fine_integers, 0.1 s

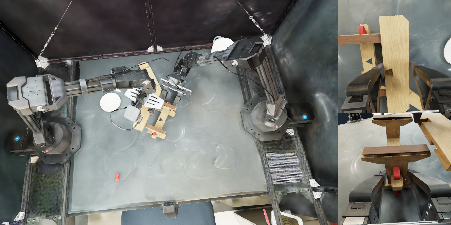R 95 -33 51, -82 48 -32, 51 86 1, 34. L 64 60 114, -20 13 -97, 49 87 2, 45. Camera -222 -22 923, 31 -2 -95, -10 -99 -2
9490,-3266,5054,-4943,-18443,-3731,3383,6364,6034,11372,-7346,-28207,-1097,4522

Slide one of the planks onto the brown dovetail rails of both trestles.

9491,-3261,5056,-4943,-18443,-3732,0,6344,6047,11067,-7389,-28161,-1175,0
